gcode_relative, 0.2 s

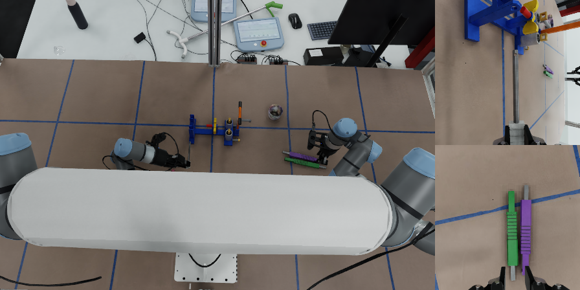R 397 -510 111, 0 1 -100, 98 -22 0, 31. L 350 106 107, -2 -82 -58, -1 -58 82, 22. Camera -153 -25 1505, 40 -1 -92, 2 -100 1

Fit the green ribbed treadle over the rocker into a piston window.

T1 G91 G1 X3.4 Y20.6 Z-25.3 A0.0 B0.0 C0.0 S31.1
T2 G91 G1 X0.0 Y0.0 Z0.0 A0.0 B0.0 C0.0 S0.2
